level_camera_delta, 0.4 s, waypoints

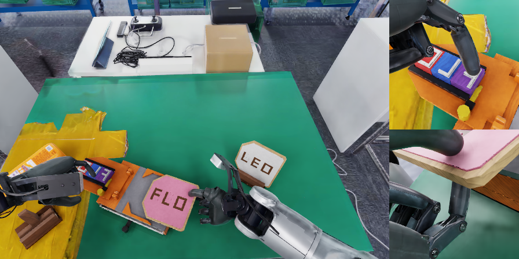R -8 643 233, -99 9 6, 9 100 2, 9, tips 65 132 53, 53 120 138, 33 95 74, 11 104 76, -11 113 68. L -281 558 226, 51 86 -7, -38 15 -91, 55, tips 54 -120 102, 2 -149 153, -10 -96 73, -31 -98 75, -50 -97 68. Camera 734, 1 81 59, 100 -1 0

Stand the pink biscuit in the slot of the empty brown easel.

R500500500500499500499r500500500 L547485479470466449490t498498497i500502500m500500500
